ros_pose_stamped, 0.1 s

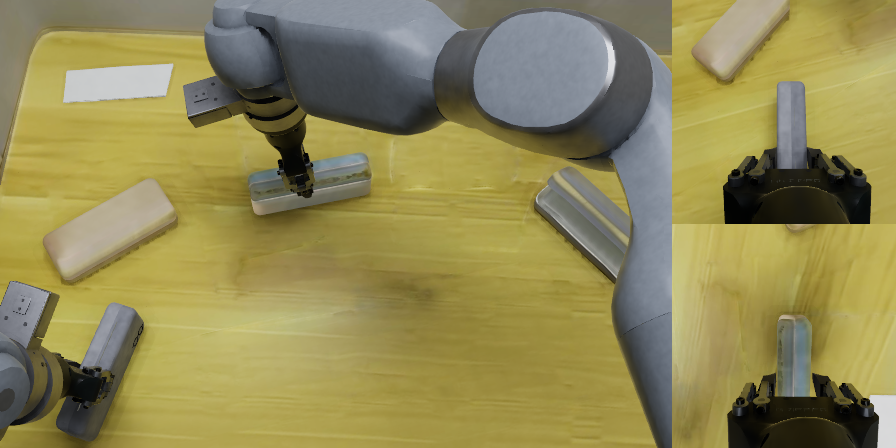R 579 -59 49, -1 -12 -99, 100 -4 0, 44. L 391 233 51, 23 -15 -96, -53 -85 0, 35. Camera 96 21 1005, 39 -10 -91, -25 -97 0
right_pose: {position: {x: 0.5787, y: -0.0592, z: 0.0494}, orientation: {x: 0.721, y: 0.690, z: -0.045, w: 0.041}}
right_gripper: {position: 0.0435}
left_pose: {position: {x: 0.3911, y: 0.2326, z: 0.0509}, orientation: {x: 0.951, y: -0.275, z: 0.135, w: 0.041}}
left_gripper: {position: 0.0350}

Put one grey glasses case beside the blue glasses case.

right_pose: {position: {x: 0.5775, y: -0.0592, z: 0.0665}, orientation: {x: 0.721, y: 0.690, z: -0.044, w: 0.041}}
right_gripper: {position: 0.0432}
left_pose: {position: {x: 0.3930, y: 0.2309, z: 0.0733}, orientation: {x: 0.947, y: -0.288, z: 0.135, w: 0.043}}
left_gripper: {position: 0.0000}
